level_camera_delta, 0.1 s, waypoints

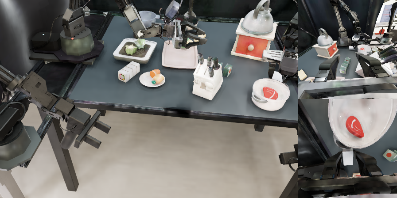R 466 581 777, 0 100 0, -95 0 32, 35. L 194 454 870, 100 1 -2, -2 1 -100, 53. Camera 615, 0 65 76, 100 0 0

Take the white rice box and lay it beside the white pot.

R505507504500501499465 L500501500500500500501
